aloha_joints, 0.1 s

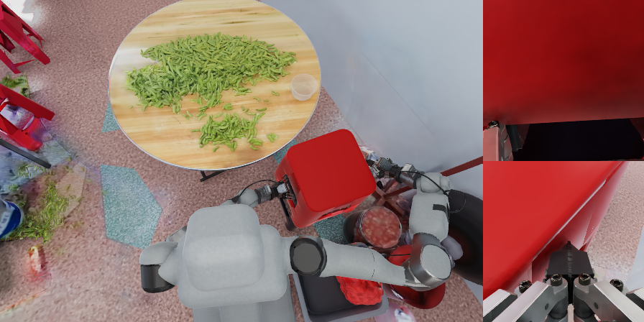R joints -141 14 91 66 47 22 -62, 380 -626 793, 63 40 -67, 72 -63 30, 0. L joints 48 -88 31 -78 -5 8 19, 332 -349 635, 23 -91 -33, -97 -23 -4, 70. Camera -6 -40 1935, 36 -2 -93, -9 -100 -1
[0.840, -1.528, 0.548, -1.360, -0.084, 0.139, 0.327, 0.70, -2.458, 0.239, 1.596, 1.159, 0.816, 0.388, -1.086, 0.00]

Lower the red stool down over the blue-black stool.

[0.792, -1.565, 0.579, -1.318, -0.134, 0.117, 0.310, 0.69, -2.474, 0.153, 1.490, 1.074, 0.902, 0.457, -1.093, 0.00]
